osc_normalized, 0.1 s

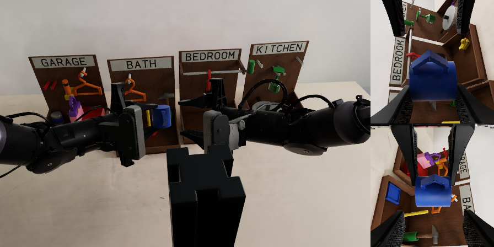R 301 -41 219, 54 79 -27, 43 2 90, 56. L 320 31 208, 62 -74 -27, -43 -2 -90, 42. Camera -132 -8 579, 76 -5 -65, -7 -100 0

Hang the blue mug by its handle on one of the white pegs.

[0.039, 0.026, -0.002, -0.003, -0.008, -0.022, -0.15, 0.000, 0.000, 0.000, 0.000, 0.000, 0.000, 0.39]
